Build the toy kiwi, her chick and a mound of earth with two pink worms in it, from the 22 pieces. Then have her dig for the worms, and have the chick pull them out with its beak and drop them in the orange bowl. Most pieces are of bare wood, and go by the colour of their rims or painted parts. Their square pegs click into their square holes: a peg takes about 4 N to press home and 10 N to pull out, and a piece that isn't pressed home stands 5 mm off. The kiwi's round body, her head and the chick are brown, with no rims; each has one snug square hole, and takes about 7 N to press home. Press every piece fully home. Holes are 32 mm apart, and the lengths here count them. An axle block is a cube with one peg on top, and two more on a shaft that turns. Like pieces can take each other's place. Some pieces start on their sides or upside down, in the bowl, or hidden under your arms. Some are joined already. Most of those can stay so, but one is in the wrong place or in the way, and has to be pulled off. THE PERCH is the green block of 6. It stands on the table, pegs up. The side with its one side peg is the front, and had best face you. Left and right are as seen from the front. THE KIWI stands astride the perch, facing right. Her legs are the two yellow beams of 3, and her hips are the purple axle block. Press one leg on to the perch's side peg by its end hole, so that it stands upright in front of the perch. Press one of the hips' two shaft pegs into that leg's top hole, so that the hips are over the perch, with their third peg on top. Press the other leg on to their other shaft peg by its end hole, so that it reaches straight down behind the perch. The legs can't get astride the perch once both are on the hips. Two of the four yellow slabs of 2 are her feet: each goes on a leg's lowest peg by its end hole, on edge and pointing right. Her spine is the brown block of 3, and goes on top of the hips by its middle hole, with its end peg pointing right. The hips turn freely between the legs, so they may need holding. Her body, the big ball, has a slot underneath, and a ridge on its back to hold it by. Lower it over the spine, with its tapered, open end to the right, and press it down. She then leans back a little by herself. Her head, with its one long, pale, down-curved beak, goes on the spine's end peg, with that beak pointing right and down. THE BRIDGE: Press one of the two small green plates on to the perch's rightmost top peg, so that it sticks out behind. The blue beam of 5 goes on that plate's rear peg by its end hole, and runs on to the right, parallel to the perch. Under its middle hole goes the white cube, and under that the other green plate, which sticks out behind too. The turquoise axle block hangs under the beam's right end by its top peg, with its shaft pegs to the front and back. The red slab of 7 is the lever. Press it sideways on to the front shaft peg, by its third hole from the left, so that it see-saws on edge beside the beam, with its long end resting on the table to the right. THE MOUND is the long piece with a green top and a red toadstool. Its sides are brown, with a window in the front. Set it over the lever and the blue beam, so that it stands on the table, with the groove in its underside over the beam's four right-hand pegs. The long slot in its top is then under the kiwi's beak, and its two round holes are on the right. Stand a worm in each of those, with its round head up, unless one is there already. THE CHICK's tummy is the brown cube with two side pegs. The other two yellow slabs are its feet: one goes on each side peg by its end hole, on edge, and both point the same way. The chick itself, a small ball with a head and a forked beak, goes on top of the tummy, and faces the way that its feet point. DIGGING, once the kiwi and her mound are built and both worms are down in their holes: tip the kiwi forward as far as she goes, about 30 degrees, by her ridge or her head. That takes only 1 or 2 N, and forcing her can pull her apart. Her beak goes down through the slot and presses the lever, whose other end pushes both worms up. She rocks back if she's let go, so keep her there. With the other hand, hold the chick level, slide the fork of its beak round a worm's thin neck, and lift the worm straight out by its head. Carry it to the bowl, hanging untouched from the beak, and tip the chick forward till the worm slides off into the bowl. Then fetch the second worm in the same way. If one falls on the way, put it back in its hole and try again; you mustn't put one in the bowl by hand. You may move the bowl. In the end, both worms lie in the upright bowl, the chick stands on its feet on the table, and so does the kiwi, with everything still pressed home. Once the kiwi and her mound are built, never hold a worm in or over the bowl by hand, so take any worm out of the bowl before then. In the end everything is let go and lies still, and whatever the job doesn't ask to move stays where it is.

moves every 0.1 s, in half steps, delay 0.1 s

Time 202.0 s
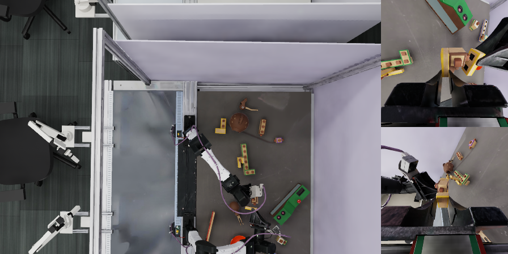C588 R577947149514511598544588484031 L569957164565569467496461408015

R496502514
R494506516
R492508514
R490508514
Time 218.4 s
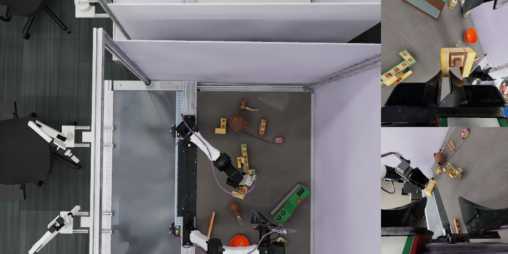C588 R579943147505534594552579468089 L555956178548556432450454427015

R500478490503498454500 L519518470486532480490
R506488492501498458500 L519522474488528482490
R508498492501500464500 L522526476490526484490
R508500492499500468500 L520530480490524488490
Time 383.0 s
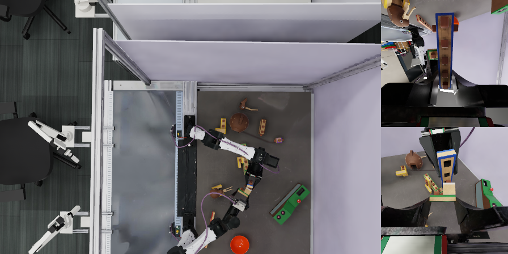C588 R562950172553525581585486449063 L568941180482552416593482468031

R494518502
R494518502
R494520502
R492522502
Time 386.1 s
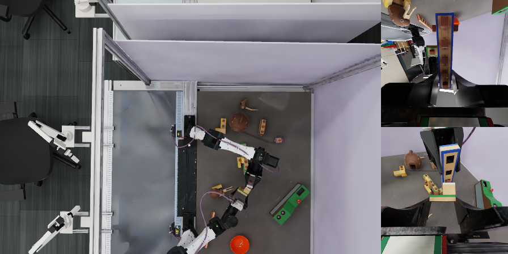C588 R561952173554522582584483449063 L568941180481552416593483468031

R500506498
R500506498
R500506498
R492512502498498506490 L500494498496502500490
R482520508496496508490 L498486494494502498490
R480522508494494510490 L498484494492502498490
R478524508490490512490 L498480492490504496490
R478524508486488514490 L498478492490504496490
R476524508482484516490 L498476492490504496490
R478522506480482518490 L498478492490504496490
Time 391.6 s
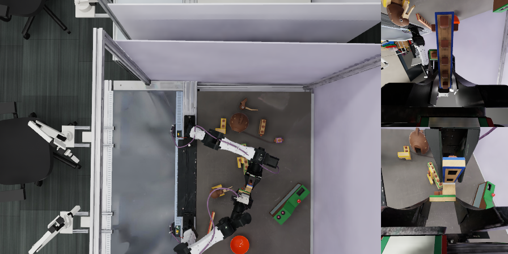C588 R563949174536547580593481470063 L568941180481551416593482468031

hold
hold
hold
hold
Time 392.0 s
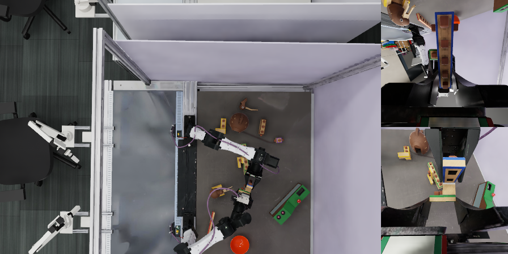C588 R563949174536547580593481469063 L568941180480551416593483467031

R506490500502500496490 L502506502504498500490
R510482500504502492490 L502512502506498500490
R512476500506502490490 L502514504508498500490
R514470500508502490490 L504518504508498500490
R516466502508502488490 L504522506510498500490
R518460502510504486490 L504524506510498500490
R522454502512504484490 L504528506512496500490
R522452502512504484490 L504530506512496500490
R522452502512504484490 L504530506512498500490
R522452502512504484490 L504530506512496502490
R522452502512504484490 L504530506512498502490
R522452502512504484490 L504530506512496502490
R522452502512504484490 L504530506512498502490
R520452502512504484490 L504530506512498500490
R518454506512502484490 L504530506512498502490
R518456506510502484490 L504532506512496502490
R518458506510502484490 L504534506514496502490
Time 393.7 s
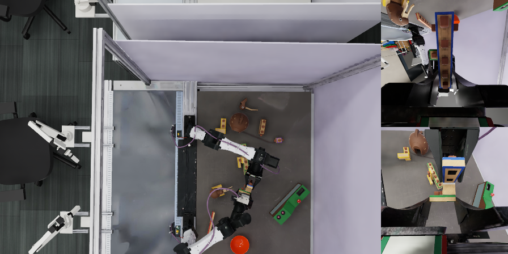C588 R563949174537547580593480469063 L568941180480550416593482467031

R518458506510502484490 L502534506514498502490
R516458506510502484490 L502536506514498502490
R516458506510502484490 L504534508514496502490
R516458506510502486490 L504534508514496502490
R516458506510500486490 L504534508514496502490
R516458506510500486490 L504534506514498502490
R516458506510500484490 L504534506514498502490
R518460506510502484490 L504534506514498502490
R516460506510502486490 L504536506514496502490
R516462506510502486490 L504538506514496504490
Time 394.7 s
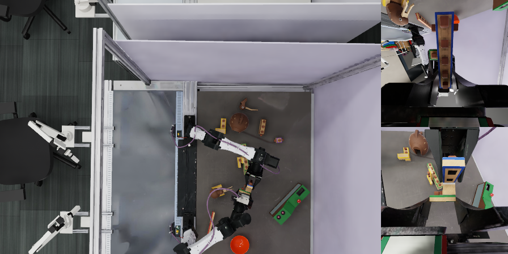C588 R563948174537546581593480469063 L568940180481551416593482467031

R516462506510502486490 L504538506512496504490
R516462506510502486490 L504538508512496504490
R516462506510502486490 L504538508512496504490
R516462506510502486490 L502538506514498504490
R516462506510502486490 L502538506514498504490
R516462506510500486490 L502538506512498504490
R506480502504500492527 L504538506512496504490
R498500498500500500527 L504538506512496504490
R500500496500500500526 L502538506512498504490
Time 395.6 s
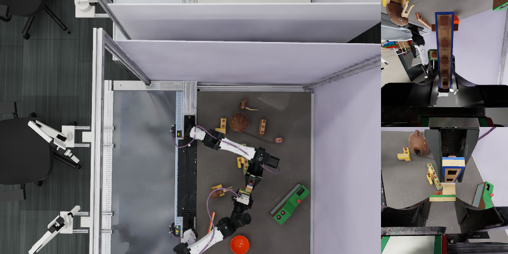C588 R564946174539543581592477468085 L568941180481552417593482467031

R492516496496498506500 L502532504510498502490
R490534496492498512500 L502530504508498502490
R490540496492498514500 L504526502506498500490
R490540494492498514500 L504524502506498500490
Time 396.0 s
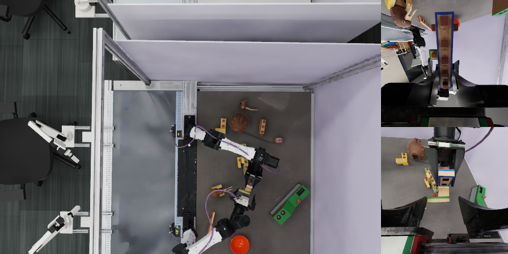C588 R565943174541540582591475467088 L568942181480553418593484467031

R490540494492498514500 L502526502506498500490
R490540494492498514500 L504526502506500496490
R490540494492498514500 L506528500506502490490
R490540496492498514500 L512532498504508480490
R490540496492498514500 L516536496503512470490
R490538496492498514500 L522540494501516458490
R490538496492498514500 L526536492499520448490
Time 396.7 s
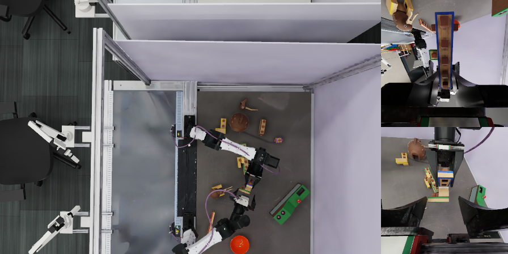C588 R565943174541540582591475467088 L568944181481555419592480465031

R490538496492498514500 L530528487497522440490
R490538496492498514500 L530526485497524436490
R490538496492498514500 L532526481497526434490
R490536496492498514500 L532526479497526434490
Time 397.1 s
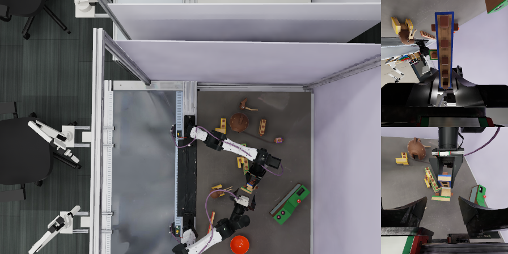C588 R564943174541541582591475467088 L571948180484557420583463458031

R492532498494498512500 L534526479499526432490
R494522500496498508500 L536526479499526432490
R494510502 L538526479499526432490
R496508502 L540524479499526432490
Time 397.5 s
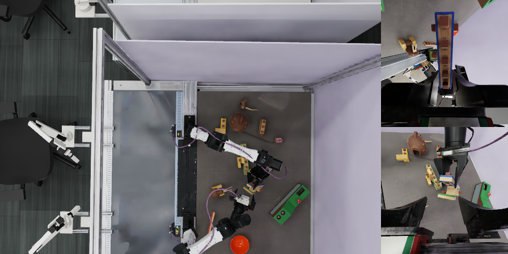C588 R564947173539545580592479467088 L574952179490560420564443449031

R496508502 L542526479499526432490
R496506502 L542524479499526430490
R496508502 L544522477499526430490
R496506502 L546522477501526428490
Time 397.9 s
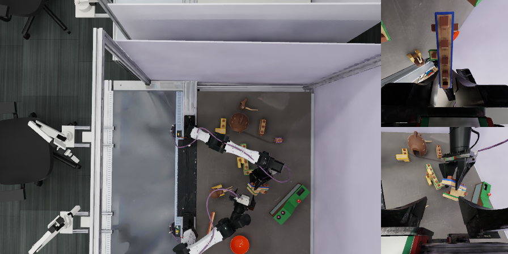C588 R564947173539545580592479467088 L578955177495561421543430443031

R496506502 L550520477501526428490
R496506502 L552520477501526428490
R496506502 L550518481501526428490
R496506502 L548518485503528428490
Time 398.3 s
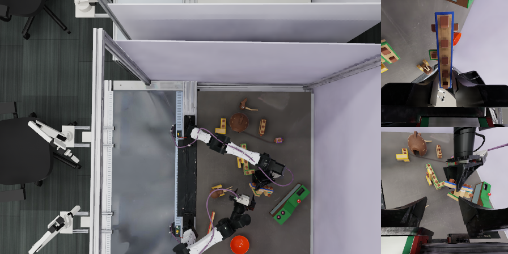C588 R564947173539545580592479467088 L581958176499562422521424439031

R496506502 L542518495505528430490
R496506502 L538518501507530430490
R498506502 L532520509509530432490
R498506502 L526522515511532432490
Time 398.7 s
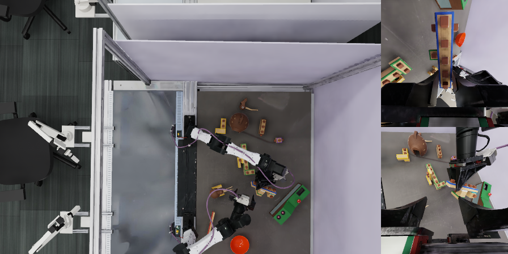C588 R563947173538545580592479468088 L584961177504563423492423436031

R498506502 L522522520513532434490
R498506502 L518522526513532434490
R498504502 L519510530513532434490
R498504502 L521500532513534432490
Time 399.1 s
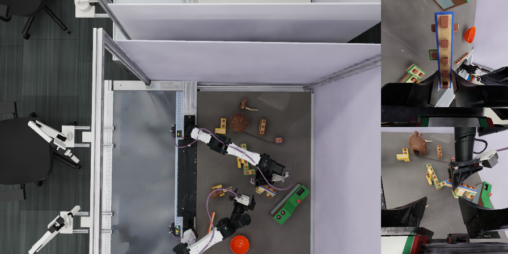C588 R563947173538545580592479468088 L584968180505567426471430435031

R498504502 L525484534511532430490
R498504502 L523478532509530432490
R498504502 L520476526507526440490
L524478522505522446490
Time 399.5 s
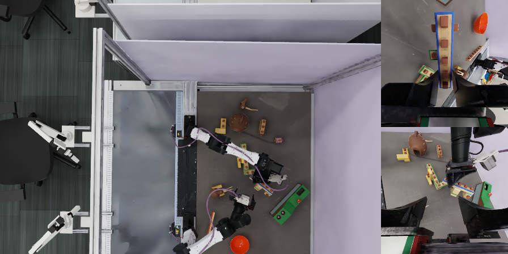C588 R563947173538545580592479468088 L583971184506570429448441438031

L528480521505520450490
L526482523507518452490
L524478522505514458490
L524474520503512460490
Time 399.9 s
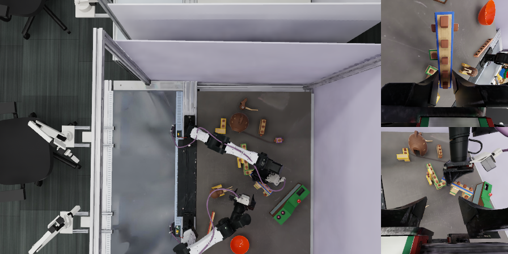C588 R563947173538546580592479468088 L584973186507571430435450443031

L524472518503510460490
L522472516501506466490
L522472512499504470490
L524470510499500472490
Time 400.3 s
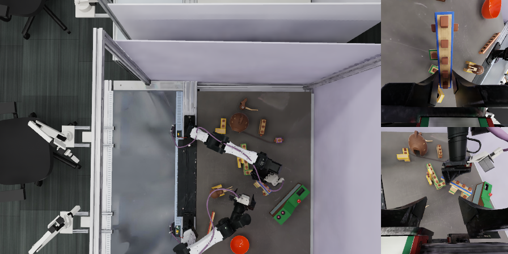C588 R563947173538546580592479468088 L584973187508572431428456446031

L524470508498500474490
L524470508498498476490
L524470508498498476490
L522470506498498476490
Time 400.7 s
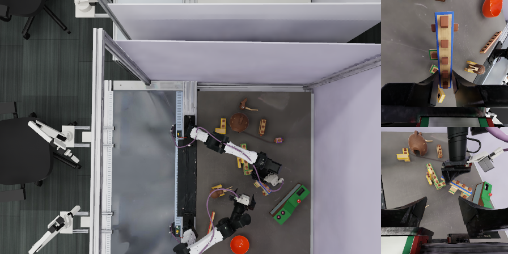C588 R563947173538546580592479468088 L584973188508572431427457446031

L522470506498498476490
L522470506498498476490
L522468506498498476490
L522468506498498476490
L522468504498498478490
L522474504496498482490
L520480504498498484490
